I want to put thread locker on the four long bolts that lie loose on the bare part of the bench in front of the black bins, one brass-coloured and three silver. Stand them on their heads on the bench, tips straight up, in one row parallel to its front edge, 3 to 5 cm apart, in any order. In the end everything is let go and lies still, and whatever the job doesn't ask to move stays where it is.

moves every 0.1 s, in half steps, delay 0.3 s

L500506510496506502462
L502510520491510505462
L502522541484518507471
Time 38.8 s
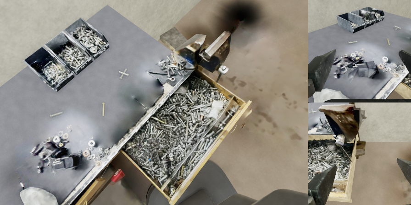C571 R641628336431557544554501584089e683600213 L417628216489527596599504511088e500633108

L504532558481522510489
L504524542486516507500
L501524543489514507500e443476500
L497532554485516511500
L503534557485518511500
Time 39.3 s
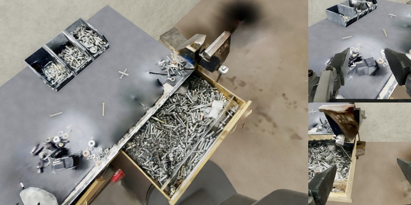C571 R641628336431557544554501584089e683600213 L417633226499538592599511496051e486628107

L501532558487518510500
L499534561487518513500
L498530556487516513500
L498532556487516513500
L494534560487518515500
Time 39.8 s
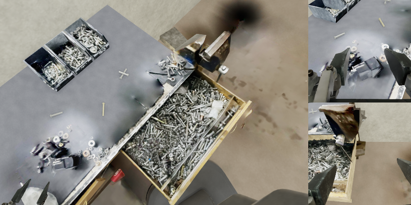C571 R641628336431557544554501584089e683600213 L416641240508550586596520479051e469621110

L498530553487516513500
L496532551487514513500
L494536557486516517500
L495532547487516515500
L492530548487516515500
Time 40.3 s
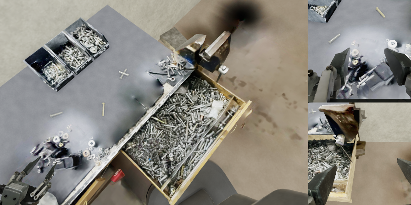C571 R641628336431557544554501584089e683600213 L415649254513561578589529464051e449608118

L488536555486516517500
L488530542487512515500
L482538532483512517500
L484552538478516523500
L493542536484512516500
